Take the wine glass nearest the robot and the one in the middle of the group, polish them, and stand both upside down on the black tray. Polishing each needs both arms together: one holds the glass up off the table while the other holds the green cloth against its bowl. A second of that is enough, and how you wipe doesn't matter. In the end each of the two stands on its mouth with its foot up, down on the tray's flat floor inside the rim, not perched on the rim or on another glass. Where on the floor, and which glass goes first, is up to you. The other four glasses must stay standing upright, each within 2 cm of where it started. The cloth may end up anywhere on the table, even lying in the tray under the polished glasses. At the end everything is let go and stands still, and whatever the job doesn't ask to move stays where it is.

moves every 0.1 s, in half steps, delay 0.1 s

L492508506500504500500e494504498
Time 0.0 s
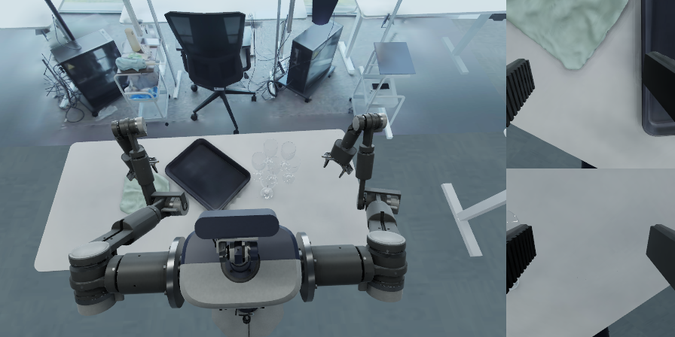C561 R590774396499600495576497435074e610749352 L380774386500600495571504570074e404750344

R494500502 L467528518500514502500e474510493
R494500502 L437558529500526504500e453522486
R496498502 L408586534500536504500e431530477
R496498502 L388608533498542502500e413532468
L375622524498542502500e404530461
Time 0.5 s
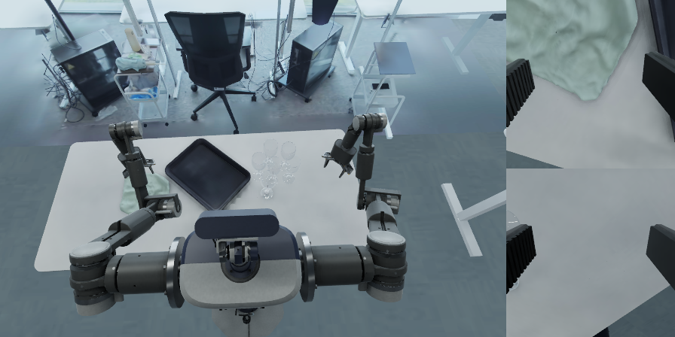C561 R590774396499600495576497435074e610749352 L368788394498600496586503550074e394754341

L367624512498542500500e400526457
L366622497498540498500e400520453
L370608488502532498500e408514453
L387590480502524498500e424510456
L411566480502518500500e442504467
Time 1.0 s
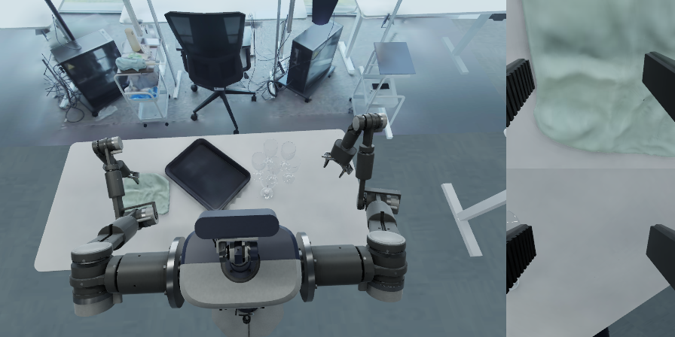C561 R590774396499600495576497435074e610749352 L337819397501600499599500514074e372760330

L443536485502510502500e463502478
L472514491e484500491
L488502497
L496498502
L496498502
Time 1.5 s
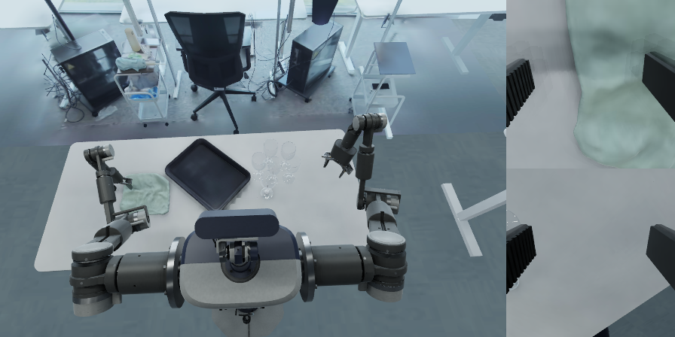C561 R590774396499600495576497435074e610749352 L328826395501600500600499508074e365761326

L496498502
hold
L498500500500500500476
L500504500500500500476
L500502500500500500483
L500502500
L500504500
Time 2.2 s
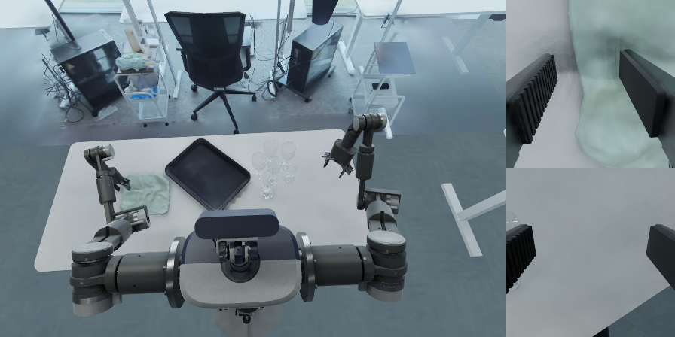C561 R590774396499600495576497435074e610749352 L328827395501600500600499508047e365761326

L500506500
L500506500
L500504500
L500504500
L500506500
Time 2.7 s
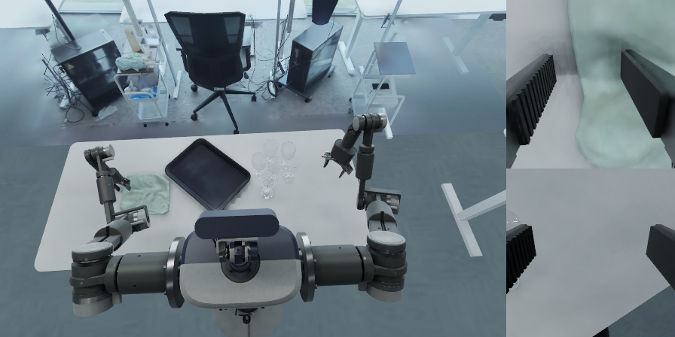C561 R590774396499600495576497435074e610749352 L328827395501600500600499508048e365761326

L500506500
L500506498
L500506498
L500506500
L500504500
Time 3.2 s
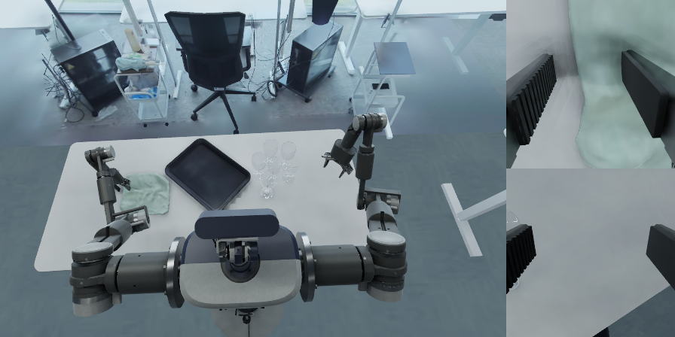C561 R590774396499600495576497435074e610749352 L328829395500600500600500508048e365761326

L500504498
L500500500
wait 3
L500500500500500500486
L500498500500500500486
L500498500500500500475
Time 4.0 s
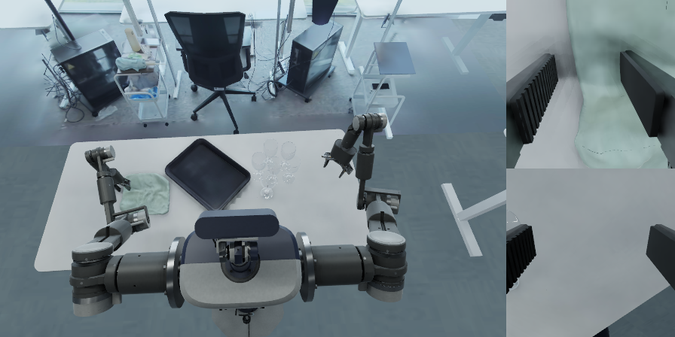C561 R590774396499600495576497435074e610749352 L328829395501600500600499508041e365761326

L500500498500500500485
L500498498500500500471
L494496498500500502479
L498496498500500500491
L498498498500500500493
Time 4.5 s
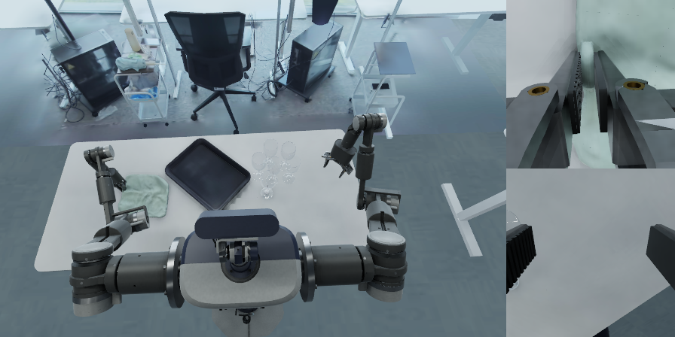C561 R590774396499600495576497435074e610749352 L327828395500600500600500508008e364761326

L498498500500500500493
L500500500500500500493
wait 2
L500484500
L500470500
L500450502
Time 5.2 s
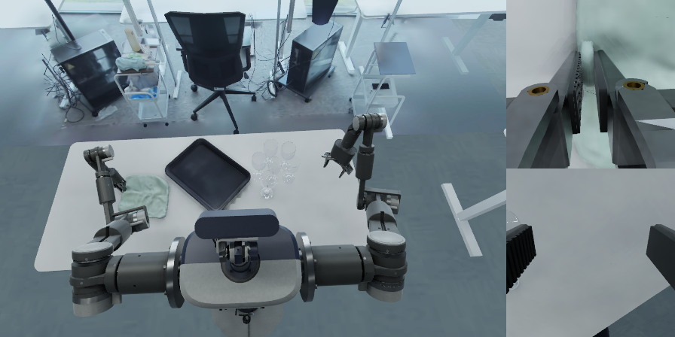C561 R590774396499600495576497435074e610749352 L327826394500600500600500508008e364760326

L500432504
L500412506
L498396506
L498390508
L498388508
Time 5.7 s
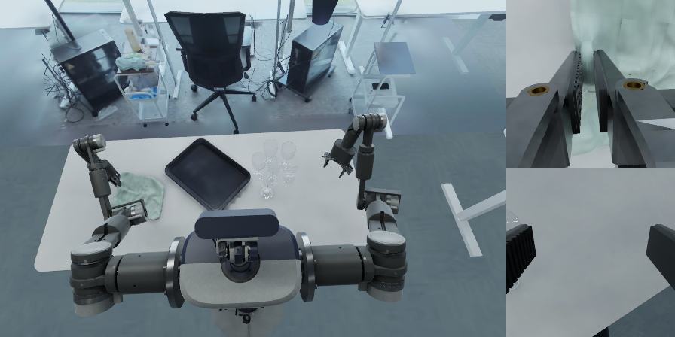C561 R590774396499600495576497435074e610749352 L328806394501600499600499508008e363755332

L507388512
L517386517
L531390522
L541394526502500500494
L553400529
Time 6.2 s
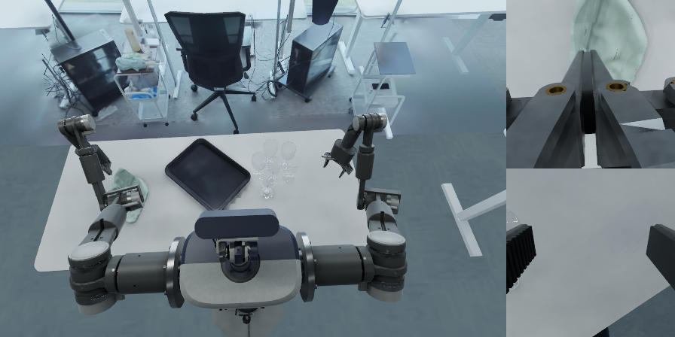C561 R590774396499600495576497435074e610749352 L332778396501600499600499508000e362744342

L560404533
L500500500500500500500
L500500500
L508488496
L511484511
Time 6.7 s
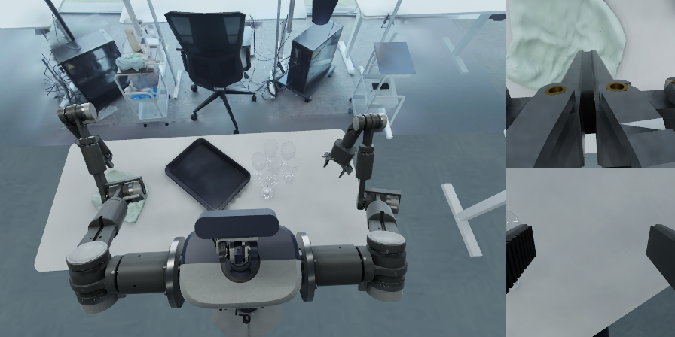C561 R590774396499600495576497435074e610749352 L338766398500600498600500509000e365737349

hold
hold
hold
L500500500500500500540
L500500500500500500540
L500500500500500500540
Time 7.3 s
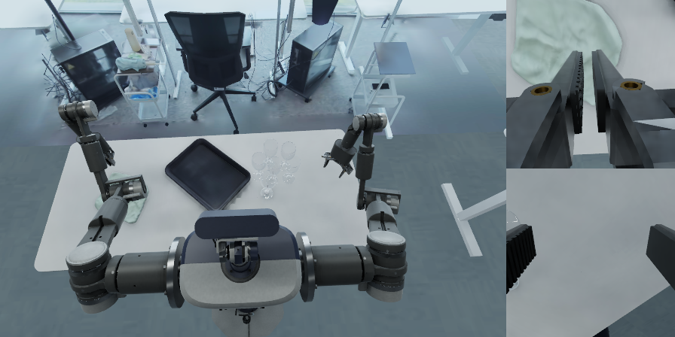C561 R590774396499600495576497435074e610749352 L339765399500600499600500508017e365736350

L500500500500500500528
L500500500500500500515
L500500500500500500508
hold
hold
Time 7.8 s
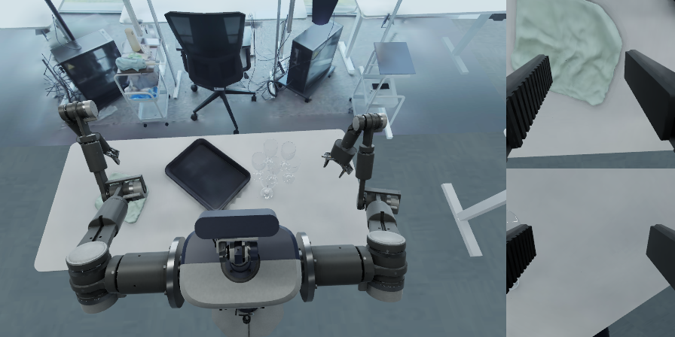C561 R590774396499600495576497435074e610749352 L339765399500600499600500508053e365736350

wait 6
L494508504e496502498
L479532513500504500500e488506491
L459564522500510500500e479512485
L441594525498514500500e471516477
L427618520496514500500e463516472
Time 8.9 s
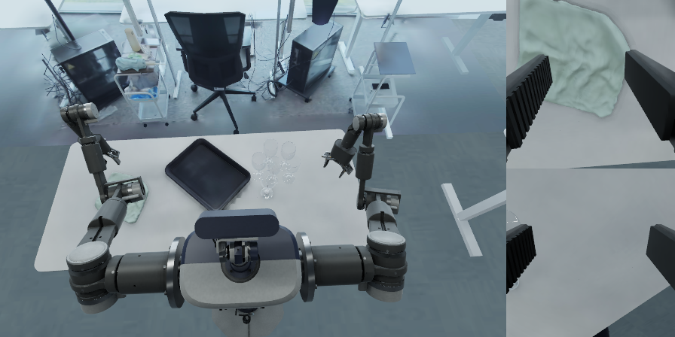C561 R590774396499600495576497435074e610749352 L334774404500600500600500503053e363738347

L415636510498514498500e460518466
L410644496498514498500e458518464
L411644482498512500500e458516464
L415634470498510502500e462514464
L426616462498508502500e468510468
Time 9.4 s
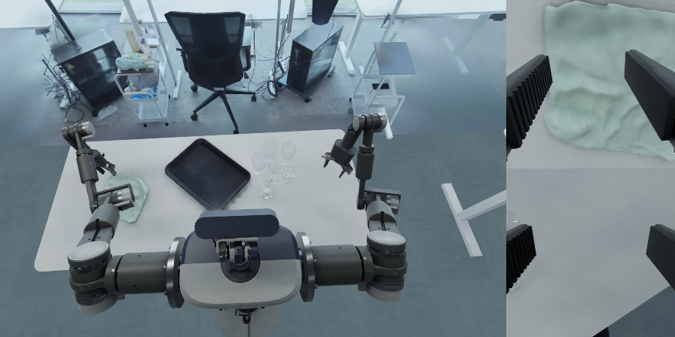C561 R590774396499600495576497435074e610749352 L313809407501600501599499488053e354742340

L442588465e473506477
L465552474498502500500e485502487
L485520485e494500494
L498504496
hold
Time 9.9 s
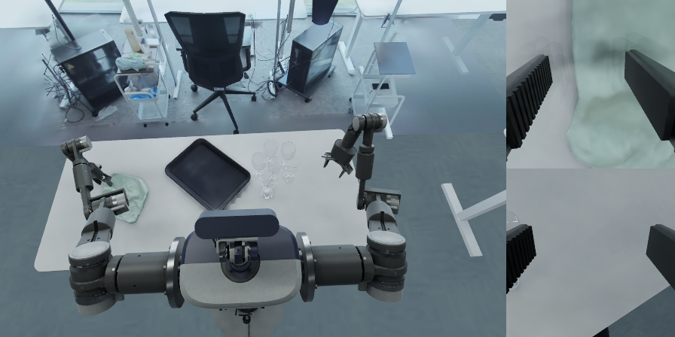C561 R590774396499600495576497435074e610749352 L303825401501600500599499485053e349743335

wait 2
L498502500500500500496
L500504500
hold
L500502500
L500504500
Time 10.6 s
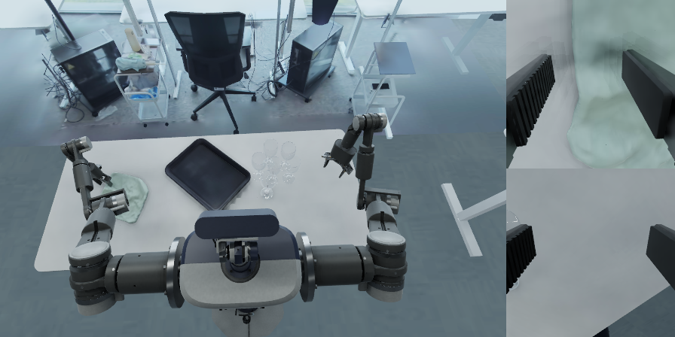C561 R590774396499600495576497435074e610749352 L303825401500600500599500485050e349743335

L500506500
L500506500
L500506500
L500504500
L500504500
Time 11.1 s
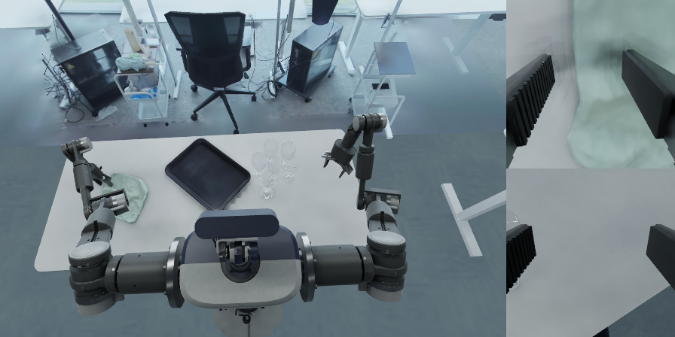C561 R590774396499600495576497435074e610749352 L303827401500600500599500485050e349743335

L500506500
L500506500
L500506500
L500506500
L502506500
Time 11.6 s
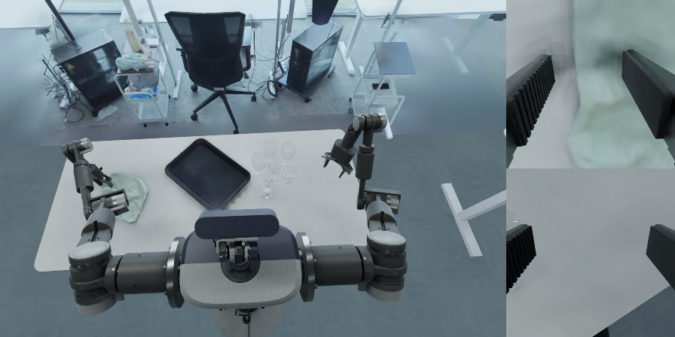C561 R590774396499600495576497435074e610749352 L303828401500600500599500486050e349743335

L502504500
L500504500
L500506500
L500506500
L500506500
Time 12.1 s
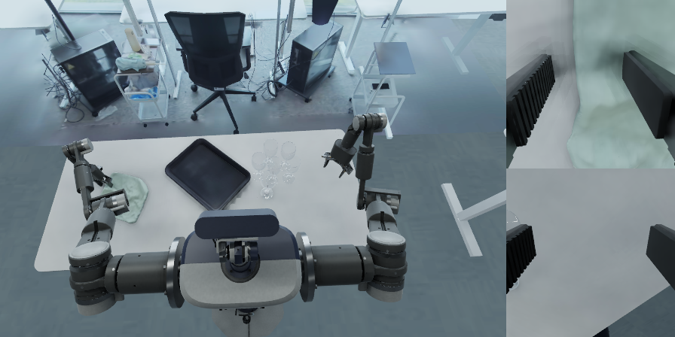C561 R590774396499600495576497435074e610749352 L302829401500600500599500486050e349743335

L500506500
L500500500
L500500500
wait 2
L500500500500500500485
L500500500500500500485
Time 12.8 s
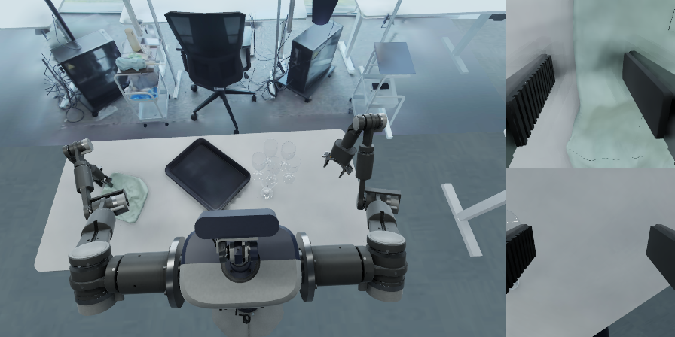C561 R590774396499600495576497435074e610749352 L303829401501600500599499486048e349743335

L500498500500500500475
L496496498500500502486
L500494498500500500469
L502500498500500500479
L500500500500500500493
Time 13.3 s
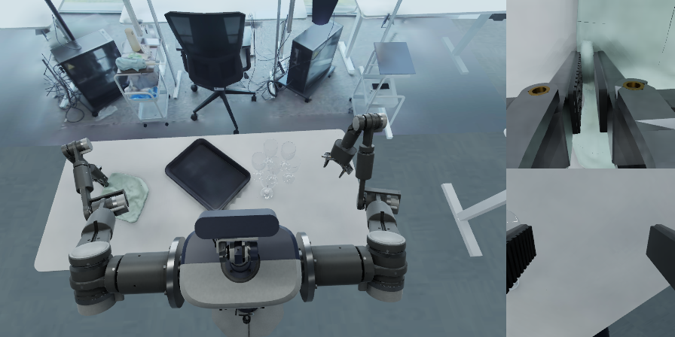C561 R590774396499600495576497435074e610749352 L302828401500600501599500485008e349744335

L500500500500500500493
L500500500500500500493
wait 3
L500490500
L500480500
L500466502
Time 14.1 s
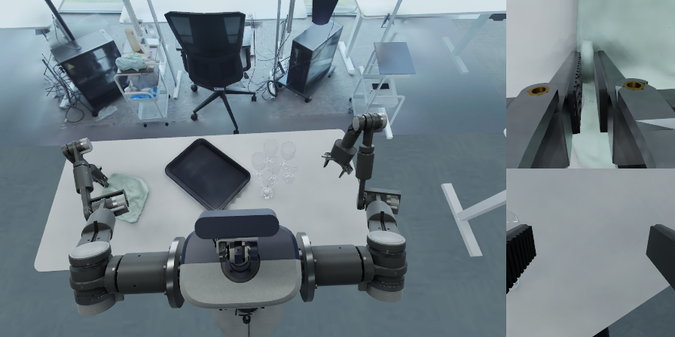C561 R590774396499600495576497435074e610749352 L302827401500600500599500485008e349744335

L500456502
L498444504
L498434504
L498426504
L498424504
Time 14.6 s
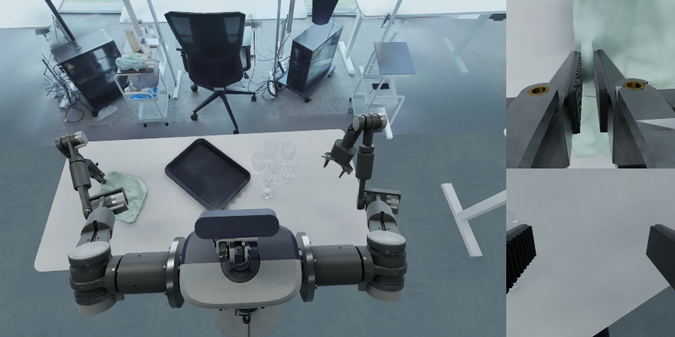C561 R590774396499600495576497435074e610749352 L304814401501600499599499484008e348742336

L498422504
L498422504
L500420506
L504420506
L514424509
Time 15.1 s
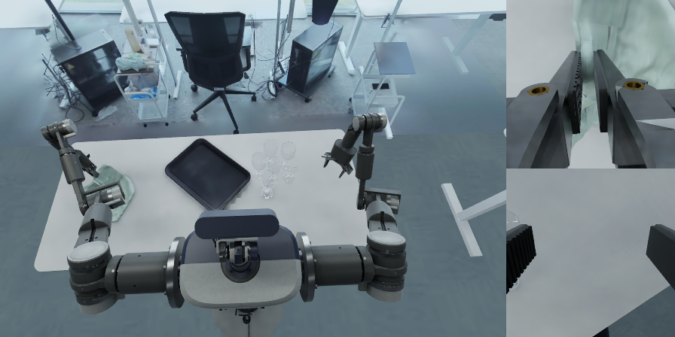C561 R590774396499600495576497435074e610749352 L304794401501600500599499485008e347736339

L519426511
L529426513
L537426516
L547430518
L551432519
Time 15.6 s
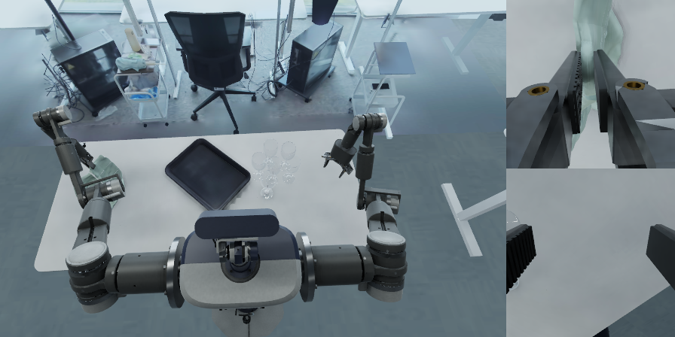C561 R590774396499600495576497435074e610749352 L310775402501600499599499486008e349730345

L557432519504506500493
L561432521508512500493
L565436521510514498493
L567440521510516498493
L571440522510516500493
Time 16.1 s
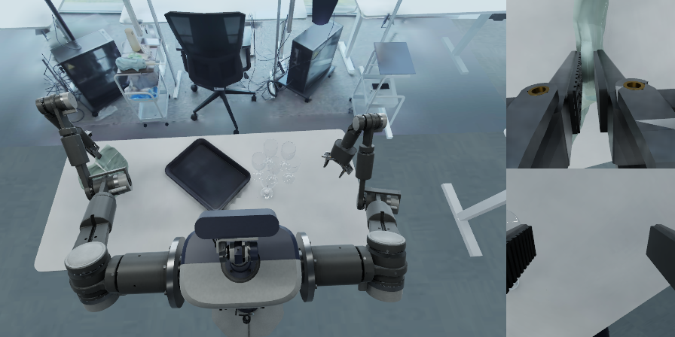C561 R590774396499600495576497435074e610749352 L325759406501600504598500478008e356726351

L573442522510514500493
L573444524510514498493
L573446524508514498493
L575448522508514498493
L577448522510516500493
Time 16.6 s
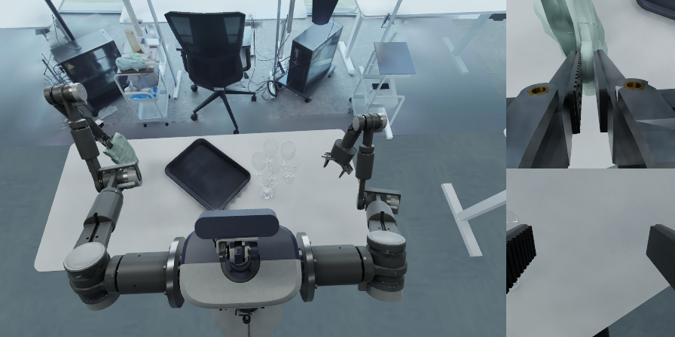C561 R590774396499600495576497435074e610749352 L343744411503599511594501466008e365722357

L577448522510516500493
L577448522510514498493e531476518
L577448522510514498493e531474518
L573450522508514500493
L577450522508514500493
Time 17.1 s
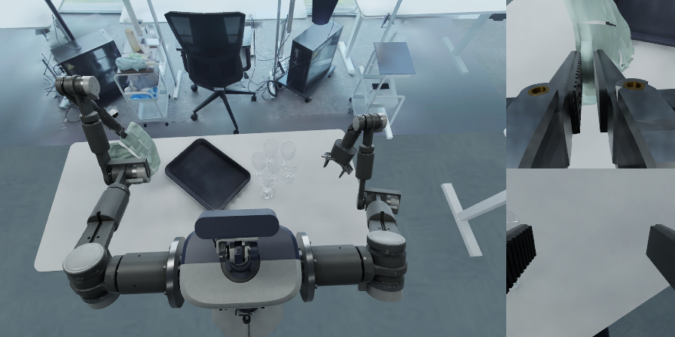C561 R590774396499600495576497435074e610749352 L363731417505598519589504454008e375716362

L579448520508516498493
L579448520510516498493
L577448520510514500493
L577450520508514500493e525468511
L577448520508514498493e520464509
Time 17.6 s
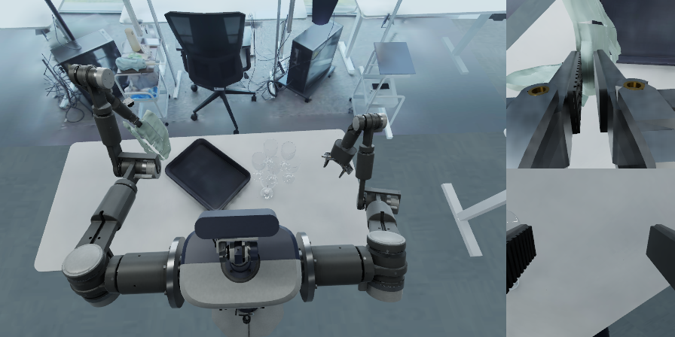C561 R590774396499600495576497435074e610749352 L383719422509596525582508443007e385709366

L563454517510514500495
L559458515510514500500
L547468512508514498500
L538476510508514498500
L518488505504508500493e486496501
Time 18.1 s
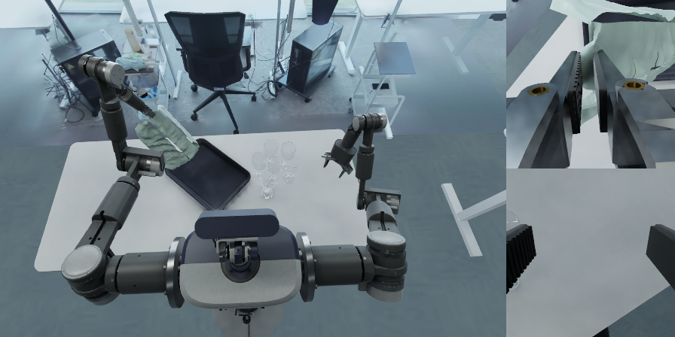C561 R590774396499600495576497435074e610749352 L397709426513594531575512435008e390702367

L506496500502502500493e482498499
L494498500500500502493
hold
hold
hold
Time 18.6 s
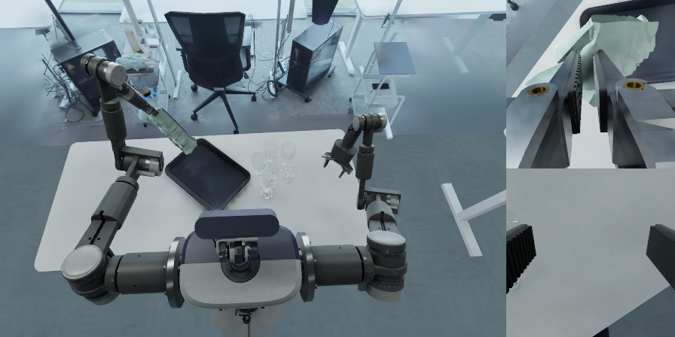C561 R590774396499600495576497435074e610749352 L400708426514594532572512432008e389701367

hold
R502506502500502498500e500502498
R510518504500504492500e502506494
R518534507503508486500e505512486
R526550507503512478500e507518478
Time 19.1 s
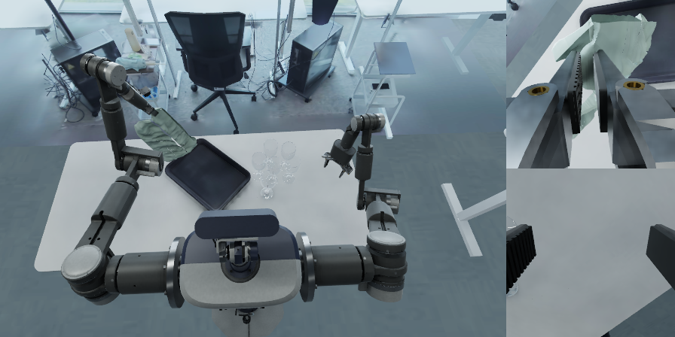C561 R591776397503600496574495433074e610750351 L400707426514594532572513432008e389701367

R536564508505514470500e507524472
R546572510508512464500e510528466
R554578509512512461500e512530461
R560578509516510457500e514534453
R564574509520504453500e517534449
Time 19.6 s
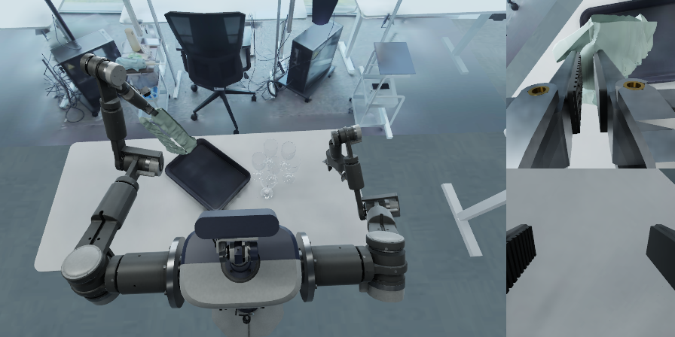C561 R602793401533594503561481423074e612757343 L400707426514594532572513432008e389701368

R559566513524496451500e519532445
R549556514528490451500e519532441
R533546516532482454500e521530437
R511536517534472458500e525528433
R485528515534462464500e527524433
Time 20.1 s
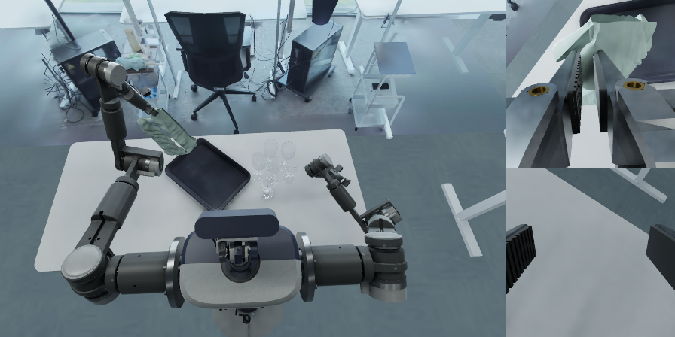C561 R615806408568566532557479420074e617764328 L400707426514594532572513432008e389701368

R455524510534456470500e527520433
R426522500533450476500e527516435
R395522487529444483500e527512437
R373522468523440489500e527508439
R358524449518438495500e527506441
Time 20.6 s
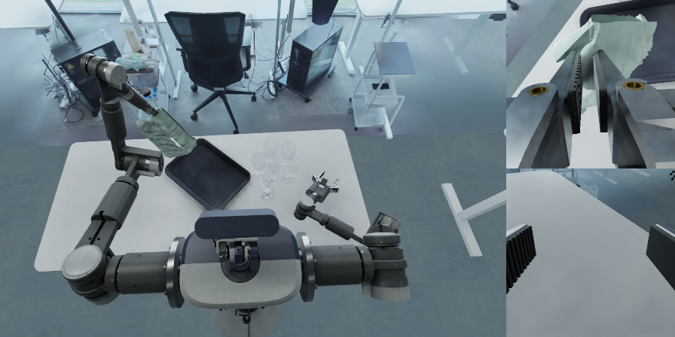C561 R597810411555533577583487446074e623769312 L400707426514594532572513432008e389701368

R349524431516440501500e525502447
R350524415512442505500e522500453
R357522403506446508500e522498457
R373518398502452508500e520498463
R393512403502458508500e515498471
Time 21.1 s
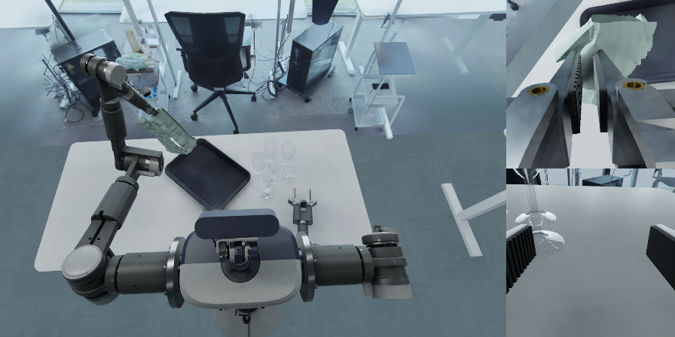C561 R558813392506522597600495495074e629769300 L400707426514594532572513432008e389701368

R414508414500468508500e513498477
R439508433498476506500e507498482
R464504460500486504500e504498490
R489502483e500500496
R498500496
